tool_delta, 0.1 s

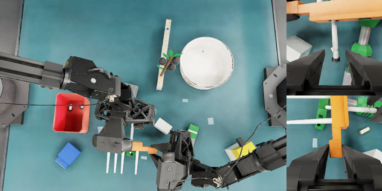R 29 724 -10, -70 66 27, 14 -24 96, 18. L -33 712 67, 15 95 -27, -97 19 13, 30. Camera 791, 0 98 20, 100 0 0

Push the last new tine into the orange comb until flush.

R500500500500500500486 L490497491502497500501
